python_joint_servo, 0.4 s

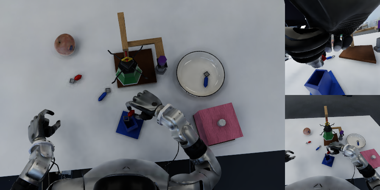R joints -9 -35 26 -26 -34 0 42, 240 -5 96, -18 46 -87, -77 -62 -17, 15, tips -11 -81 135, -10 -109 133, 0 -77 86, 15 -79 83, 27 -83 74. L joints 36 62 -2 -40 -22 43 24, 224 257 76, 46 -49 -74, 73 69 0, 27, tips 0 77 133, -3 117 132, 6 81 80, 21 84 75, 35 84 71. Camera 69 -38 956, 26 0 -97, -1 -100 0
right.servo_j([-0.154, -0.610, 0.459, -0.451, -0.597, 0.005, 0.733])
right.gripper.move(0.015)
right.move_thumb(-0.011, -0.081, 0.135)
right.move_index(-0.010, -0.109, 0.133)
right.move_middle(0.000, -0.077, 0.086)
right.move_ring(0.015, -0.079, 0.083)
right.move_little(0.027, -0.083, 0.074)
left.servo_j([0.636, 1.075, -0.039, -0.699, -0.378, 0.746, 0.415])
left.gripper.move(0.027)
left.move_thumb(0.000, 0.077, 0.133)
left.move_index(-0.003, 0.117, 0.132)
left.move_middle(0.006, 0.081, 0.080)
left.move_ring(0.021, 0.084, 0.075)
left.move_little(0.035, 0.084, 0.071)

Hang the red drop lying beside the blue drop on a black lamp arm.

right.servo_j([-0.182, -0.712, 0.149, -0.104, -0.236, -0.151, 0.664])
right.gripper.move(0.006)
right.move_index(-0.010, -0.110, 0.133)
left.servo_j([0.086, 0.634, -0.453, -0.647, -0.367, 1.300, 0.734])
left.gripper.move(0.031)
left.move_thumb(0.000, 0.077, 0.132)
left.move_index(-0.002, 0.117, 0.132)
left.move_middle(0.006, 0.081, 0.079)
left.move_ring(0.021, 0.083, 0.075)
